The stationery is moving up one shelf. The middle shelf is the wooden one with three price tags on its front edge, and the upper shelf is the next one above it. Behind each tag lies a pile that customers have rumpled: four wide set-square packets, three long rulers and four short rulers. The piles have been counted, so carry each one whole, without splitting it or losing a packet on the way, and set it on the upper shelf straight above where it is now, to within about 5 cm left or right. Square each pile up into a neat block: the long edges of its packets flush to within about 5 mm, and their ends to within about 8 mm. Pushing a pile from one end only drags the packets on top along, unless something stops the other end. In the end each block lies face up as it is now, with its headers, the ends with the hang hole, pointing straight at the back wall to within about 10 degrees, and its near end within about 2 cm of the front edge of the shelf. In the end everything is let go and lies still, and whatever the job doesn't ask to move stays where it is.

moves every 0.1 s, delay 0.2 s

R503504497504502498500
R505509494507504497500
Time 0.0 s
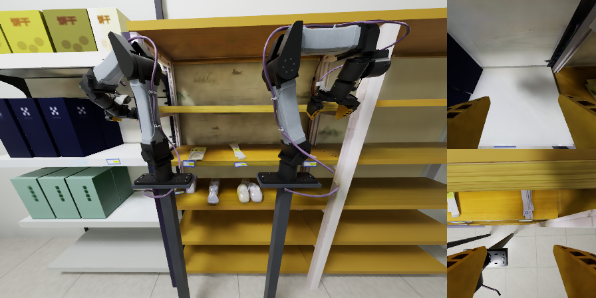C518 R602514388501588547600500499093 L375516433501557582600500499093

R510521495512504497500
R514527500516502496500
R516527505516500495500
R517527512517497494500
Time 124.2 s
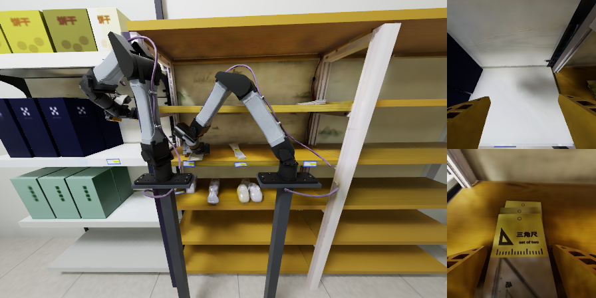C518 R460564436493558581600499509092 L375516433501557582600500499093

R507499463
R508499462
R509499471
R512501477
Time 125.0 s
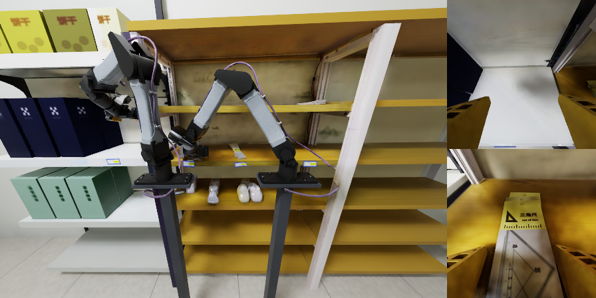C518 R460564425493554584600500509092 L375516433501557582600500499093

R511506480497501498500
R511503483496501498500
R511500485496500498500
R510500487496500498500
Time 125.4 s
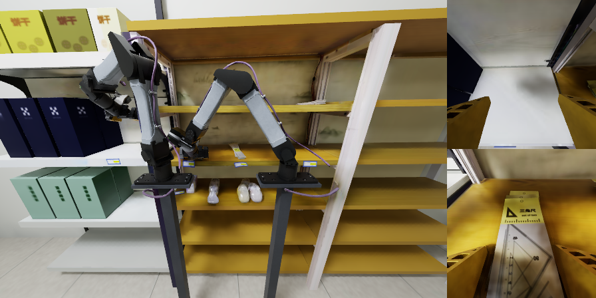C518 R460564423493553585600500508092 L375516433501557582600500499093

R510500487496500498500
R509500488496500498500
R509500488496500498500
R509500489496500498500
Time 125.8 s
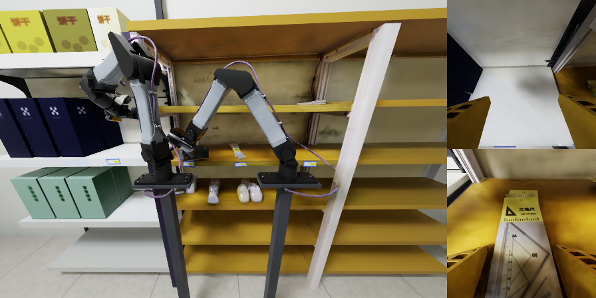C518 R461564422494553584600500508092 L375516433501557582600500499093

R509500489496500498500
R508500489496500498500
R508500489496500498500
R508500489496500498500
R508500489496500498500
R508500489496500498500
R508500490497500498500
R506500493
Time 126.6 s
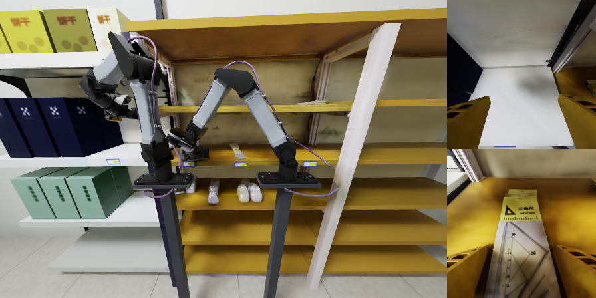C518 R461564421494555583600500508092 L375516433501557582600500499093

R504500497
R503500499
R503500499
R503500499
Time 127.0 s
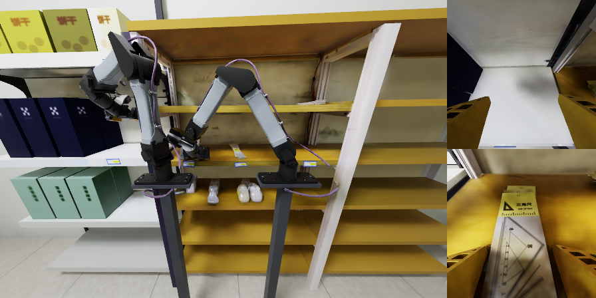C518 R462564420494556583600500507092 L375516433501557582600500499093

R503500499
R503500499
R503500500
R502500500
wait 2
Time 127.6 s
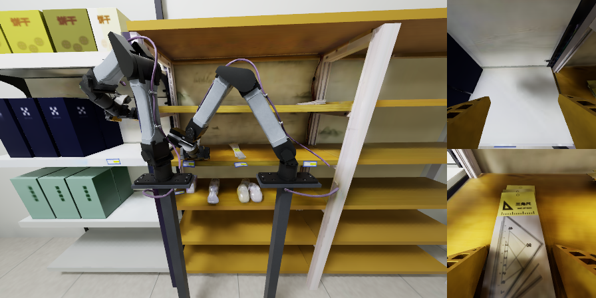C518 R462564419494556582600500507092 L375516433501557582600500499093

R501500501500500499460
R501501502500500500460
R501501502500500500460
R501501502500500500460
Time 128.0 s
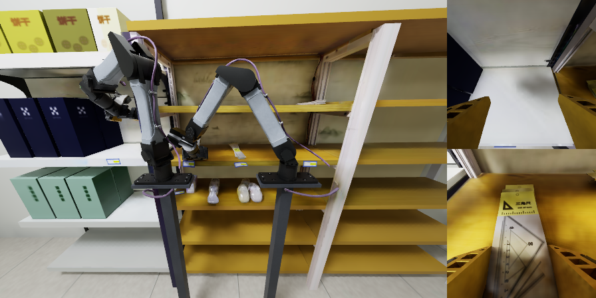C518 R462564419494556582600500507074 L375516433501557582600500499093

R500501502500500500460
R500501502
R500501502
R500500502
R500501502
R500501502
R500501502
R500501502
R500500502
R500500502
R500501502
R500501502
R500501502
R500500502500500500520
R501499501500500500520
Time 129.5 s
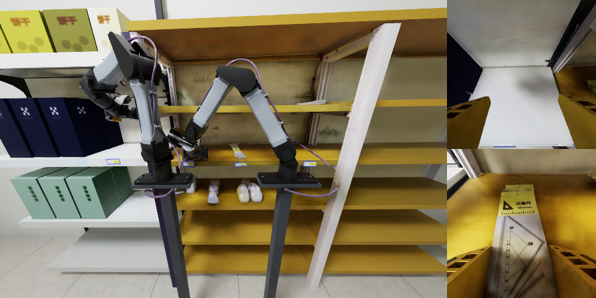C518 R462564419494556582600500507074 L375516433501557582600500499093

R499497511500500500517
R498497522
R495497529
R495496534499499499500
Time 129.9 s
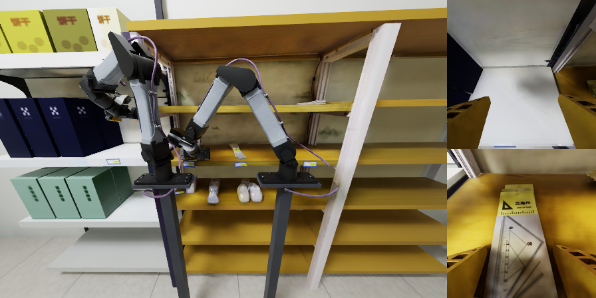C518 R463564420494557582600499507092 L375516433501557582600500499093

R493496532
R490496525
R488498521
R488499519
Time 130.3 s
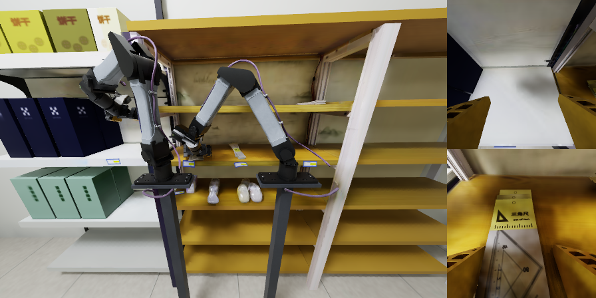C518 R464564428496559580600497507092 L375516433501557582600500499093

R488500520503499502500
R488502520503499502500
R488502520503500502500
R488503519503500502500
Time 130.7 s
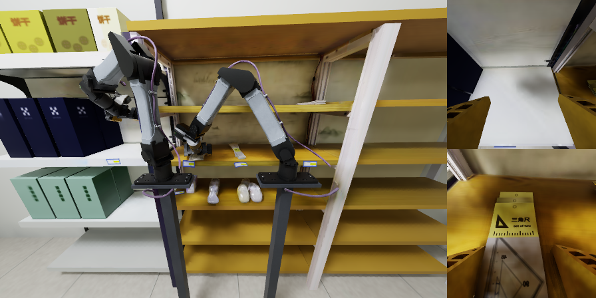C518 R464564431495560580600497508092 L375516433501557582600500499093

R489502516503500502500
R490501513502500502500
R490501511
R490501511
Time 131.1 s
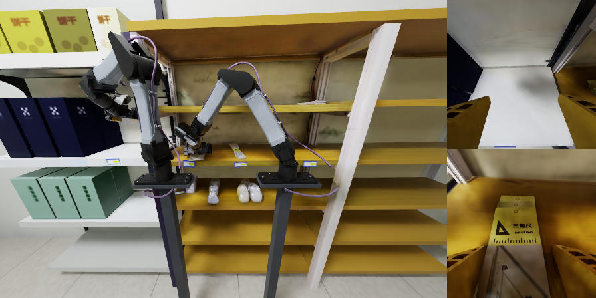C518 R463564433495560580600497508092 L375516433501557582600500499093

R491501511
R491501511
R491501511503500501500
R491501510503500501500
R491501510503500501500
R491501510503500501500
R491501510503500501500
R491501510503500501500
R491501510503500501500
R491501511503500501500
R493501509
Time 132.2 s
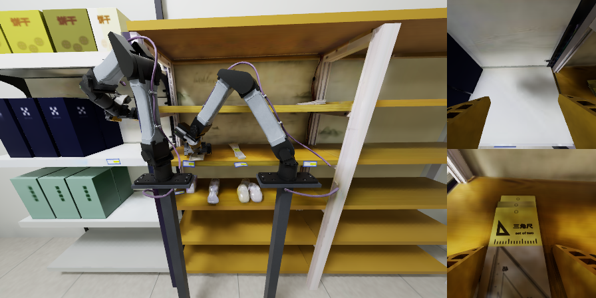C518 R463564433494560580600497509092 L375516433501557582600500499093

R497501506
R499501504
R499501504
R499501504
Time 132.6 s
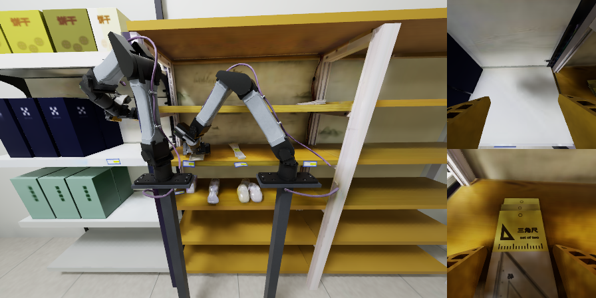C518 R461564434494559581600498509092 L375516433501557582600500499093

R499501504
R499501504
R499501503
R500501502
hold
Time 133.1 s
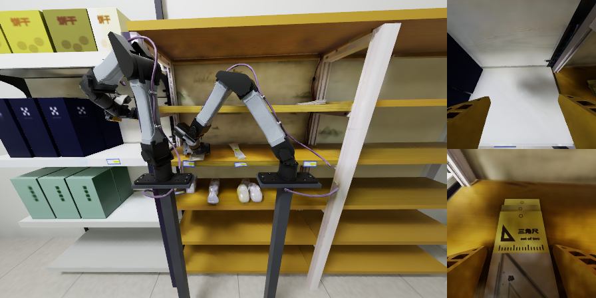C518 R461564435493558581600498509092 L375516433501557582600500499093

hold
hold
R501500501500501500460
R501500501500500500460
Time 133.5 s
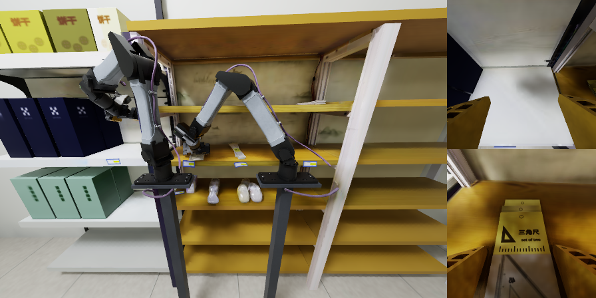C518 R461564435493558581600499509083 L375516433501557582600500499093

R501500501500500499460
R501500501500500499460
R501500501500500499460
hold
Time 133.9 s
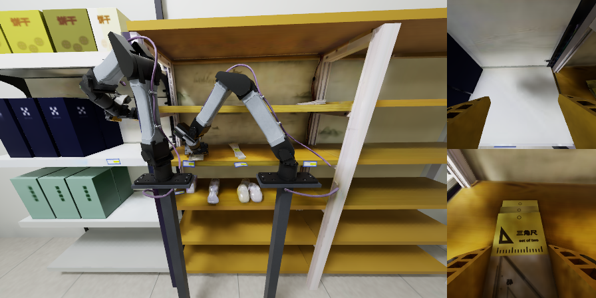C518 R461564435493558581600499509074 L375516433501557582600500499093

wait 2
R501499501500500500520
R501498501500500500520
R502498490500500500517
R501499478
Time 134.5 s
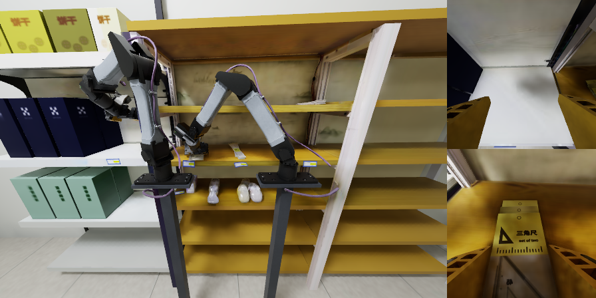C518 R461564436494557582600498509091 L375516433501557582600500499093

R502499468501500501500
R505500463
R506500462
R507499470
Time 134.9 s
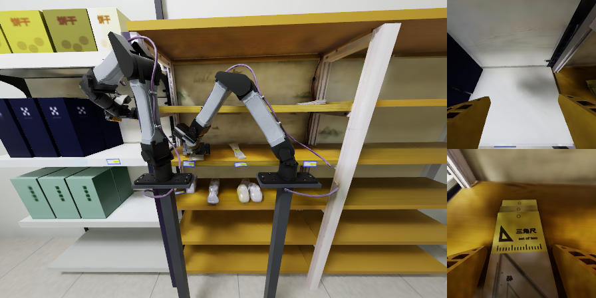C518 R460564432494555583600499508092 L375516433501557582600500499093

R508501473
R509503475497500498500
R509504474497500498500
R509505474497499498500
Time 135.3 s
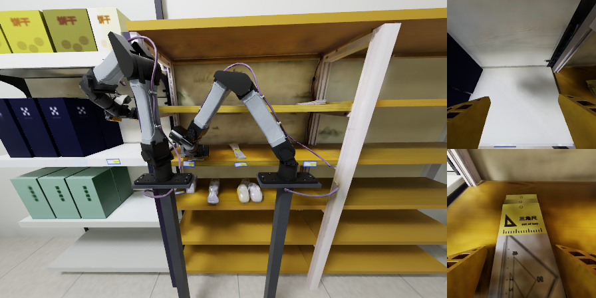C518 R460564428494553584600500507092 L375516433501557582600500499093

R510506475496499498500
R510506477496499498500
R510503479495499498500
R509500481495498498500
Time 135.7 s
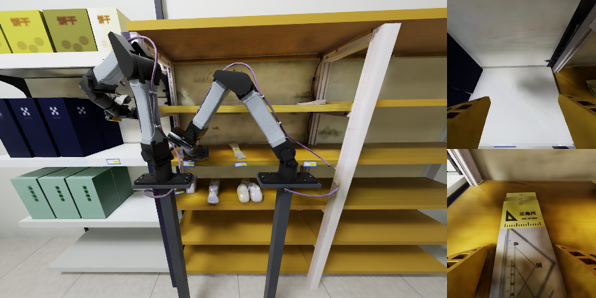C518 R460564425495552585600500506092 L375516433501557582600500499093

R509500482495498498500
R509500483495498498500
R508501483495498498500
R508500484495498498500
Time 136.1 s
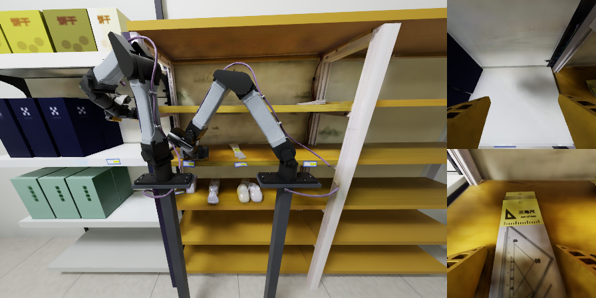C518 R461564425495552585600500506092 L375516433501557582600500499093

R508500484495498498500
R508500484495498498500
R508500484495498498500
R508500484495498498500
R508500484496498498500
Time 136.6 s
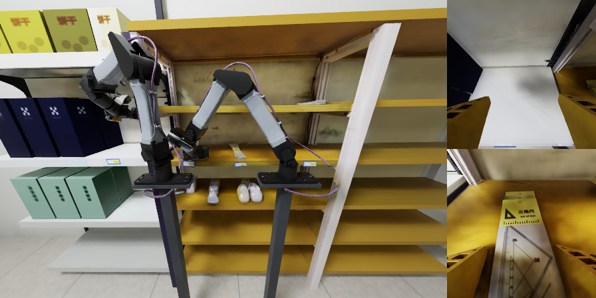C518 R461564425495553585600500506092 L375516433501557582600500499093

R507500484496498498500
R507500484496498498500
R507500484496498498500
R507500484496498498500
R512500476493497498500
R514500472492496497500
R514500473492496497500
R509501483494497498500
R507501490495499499500
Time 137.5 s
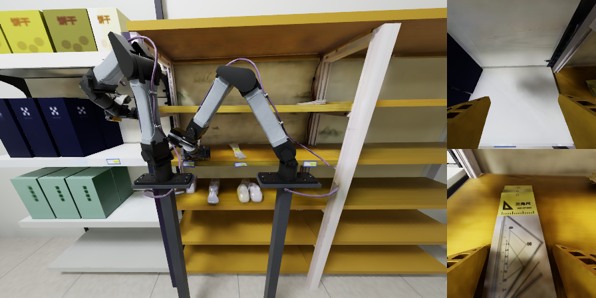C518 R464564418494557582600498509092 L375516433501557582600500499093

R504501494497499499500
R502501500499500500500
R500500503
R498500506501501500500
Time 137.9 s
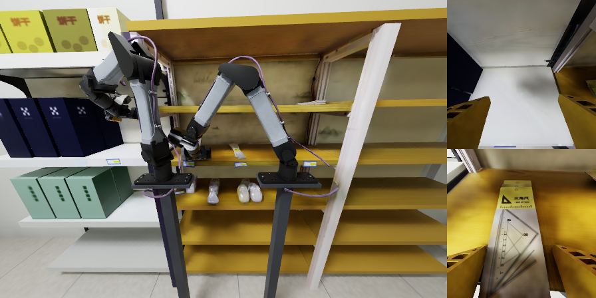C518 R464564416494559581600498510092 L375516433501557582600500499093

R497500508
R495500510502501501500
R493500512503501501500
R492500514504501501500
R492500514503501501500
R494501512503501501500
R495501511503501501500
R495501510503501501500
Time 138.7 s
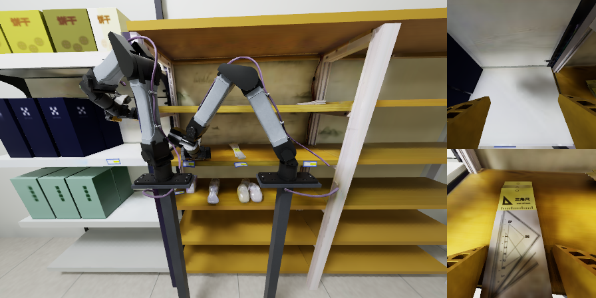C518 R464564417494558581600497510092 L375516433501557582600500499093

R495501510503501501500
R495501510503501501500
R495501510503501501500
R495501510503501501500
R496501508
R498501505
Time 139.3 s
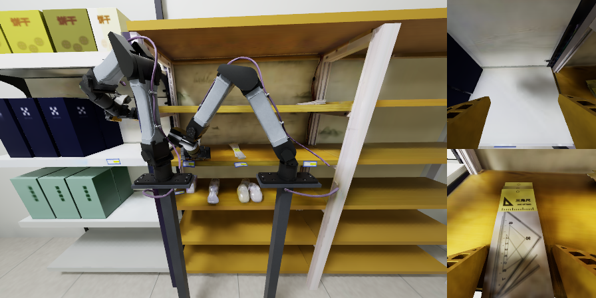C518 R463564418493557582600498509092 L375516433501557582600500499093

R500500503
hold
hold
R501500501500501500460
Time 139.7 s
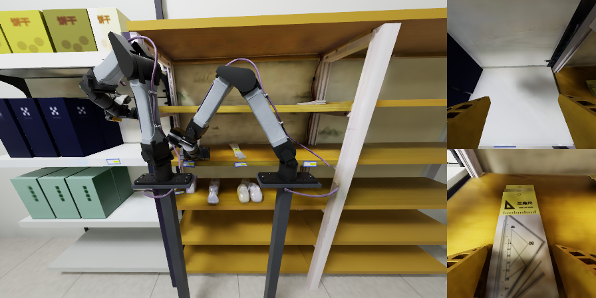C518 R462564420493556582600499509092 L375516433501557582600500499093

R501501501500500500460
R501501501500500500460
R501501500500500500460
R501501500500500500460
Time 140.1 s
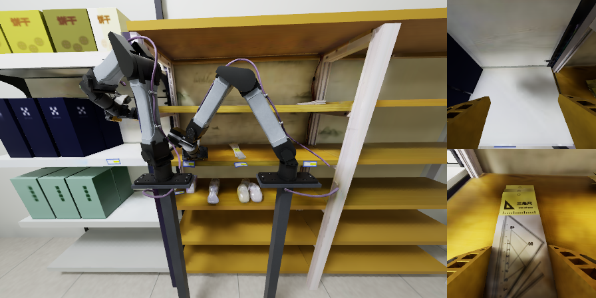C518 R462564420493556583600498509074 L375516433501557582600500499093

hold
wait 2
R501504501500499500514
R501507501500499500514
R501508501500498500512
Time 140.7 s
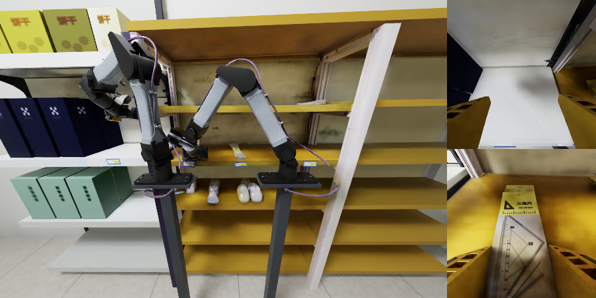C518 R462564420493556583600498509074 L375516433501557582600500499093

R502504499
R503500497
R503500497
R504500497
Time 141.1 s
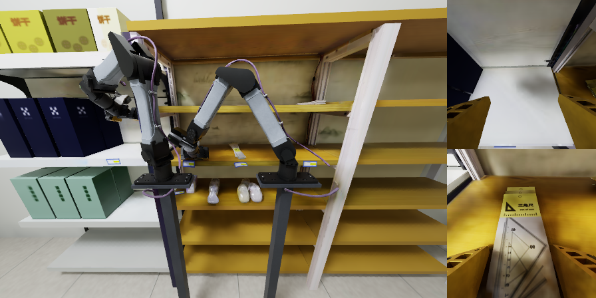C518 R461564421492554584600499510086 L375516433501557582600500499093

R503500497
R504500497
R504500497
R504500497
R504500497
R504500497
R503500497
R503500497
R503500497
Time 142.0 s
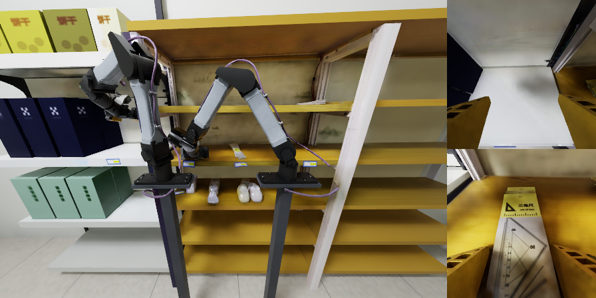C518 R461564421492554584599500510086 L375516433501557582600500499093

R503500497
R503500497
R502500499499500499460
R500501502500500500460
R500501502501501500460
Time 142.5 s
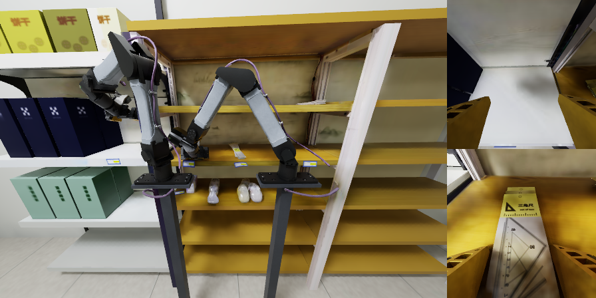C518 R462564421491554583599500510073 L375516433501557582600500499093

R500500502501501500460
R500500502501501500460
hold
hold
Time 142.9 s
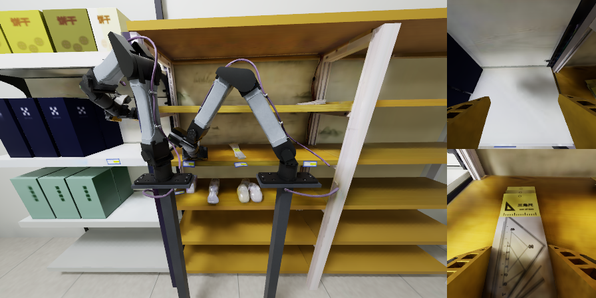C518 R462564421492554584599499510074 L375516433501557582600500499093

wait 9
R500486499503500500490
R500471497506500500490
R501459493507498500490
R501447488508496501490
R505443480507490504490
R509444471506485505490
R515457466504481505490
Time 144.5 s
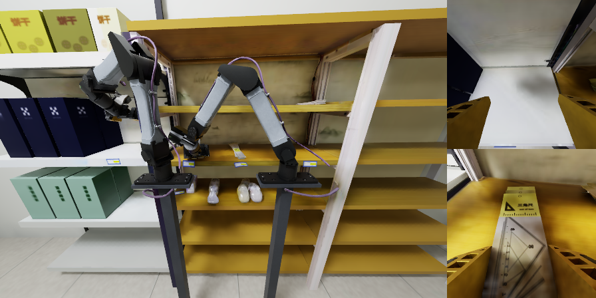C518 R466557419492552585599492514074 L375516433501557582600500499093

R514467467502479507490
R513473469500478509490
R509473470498476511490
R503469472498475514490
